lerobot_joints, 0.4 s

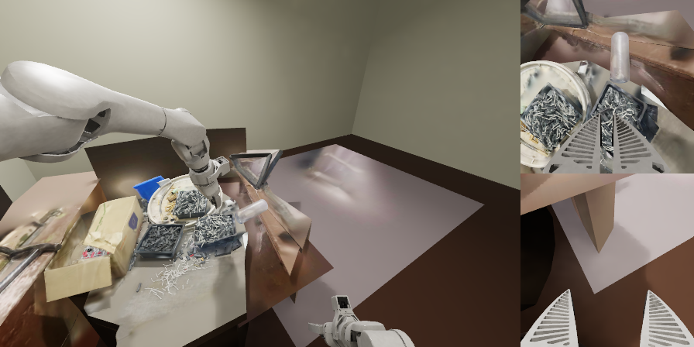R joints -67 0 -1 -101 1 -55 0, 432 -216 -152, 50 2 -87, 1 -100 -2, 119. L joints -56 23 134 -63 -96 45 -10, 717 207 179, 39 -2 -92, -65 -72 -26, 19. Base. Camera 40 23 698, 87 1 -49, 1 -100 0
{"right_j1.pos": -66.7, "right_j2.pos": 0.2, "right_j3.pos": -0.6, "right_j4.pos": -101.2, "right_j5.pos": 0.8, "right_j6.pos": -54.6, "right_j7.pos": 0.0, "right_grip.pos": 99, "left_j1.pos": -56.4, "left_j2.pos": 22.7, "left_j3.pos": 133.7, "left_j4.pos": -62.9, "left_j5.pos": -96.1, "left_j6.pos": 44.7, "left_j7.pos": -10.0, "left_grip.pos": 16, "forward.pos": 0.0, "left.pos": 0.0, "turn_left.pos": 0.0}

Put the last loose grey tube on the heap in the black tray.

{"right_j1.pos": -66.7, "right_j2.pos": 0.2, "right_j3.pos": -0.6, "right_j4.pos": -101.2, "right_j5.pos": 0.8, "right_j6.pos": -54.6, "right_j7.pos": 0.0, "right_grip.pos": 99, "left_j1.pos": -55.8, "left_j2.pos": 27.5, "left_j3.pos": 134.8, "left_j4.pos": -63.6, "left_j5.pos": -102.2, "left_j6.pos": 46.5, "left_j7.pos": -6.2, "left_grip.pos": 17, "forward.pos": 0.0, "left.pos": 0.0, "turn_left.pos": -0.1}
